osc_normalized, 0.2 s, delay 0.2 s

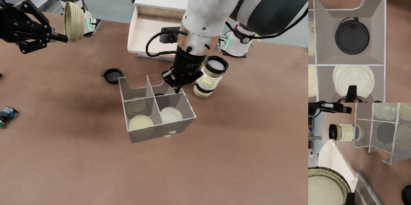R 588 -248 330, -45 74 -50, 26 -42 -87, 1. L 595 87 197, -6 -2 -100, -35 94 0, 1. Camera 932 5 567, -59 2 -81, -9 99 9

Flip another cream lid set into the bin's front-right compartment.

[0.000, -0.002, 0.002, 0.000, 0.000, 0.000, 1.00, 0.000, 0.000, -0.001, 0.000, 0.000, 0.000, 0.99]
